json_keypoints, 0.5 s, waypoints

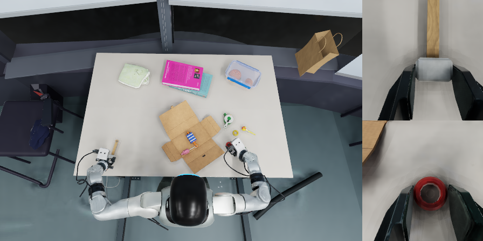R 291 -251 12, 58 45 -68, 60 -80 -1, 32. L 205 404 23, 56 -11 -82, -18 -98 1, 34. Camera 57 32 1079, 33 -1 -94, 2 -100 1
{"right": {"points": [220.7, -305.0, 92.7, 275.1, -230.2, 11.9, 306.6, -272.3, 11.2]}, "left": {"points": [137.9, 417.4, 121.3, 200.1, 377.5, 23.0, 209.6, 430.3, 22.3]}}

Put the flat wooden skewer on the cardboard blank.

{"right": {"points": [211.4, -307.9, 137.3, 265.3, -224.0, 67.3, 292.8, -255.1, 63.7]}, "left": {"points": [135.5, 391.7, 154.8, 199.8, 341.9, 64.4, 212.7, 379.3, 61.6]}}
